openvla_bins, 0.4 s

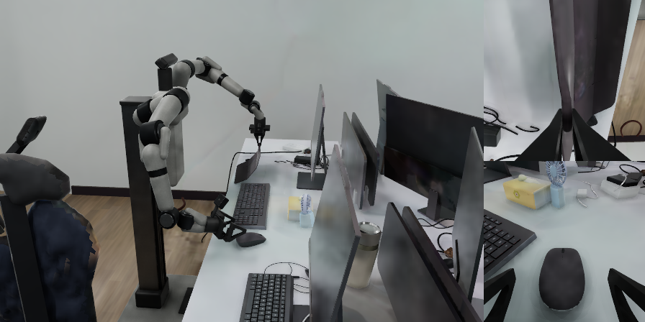R -15 232 1531, 86 12 50, 45 30 -84, 89. L 89 -88 2156, 0 93 35, -100 -4 9, 9. Camera 822, 0 -94 -34

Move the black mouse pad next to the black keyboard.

128 128 128 128 128 128 255 168 172 139 128 128 128 0
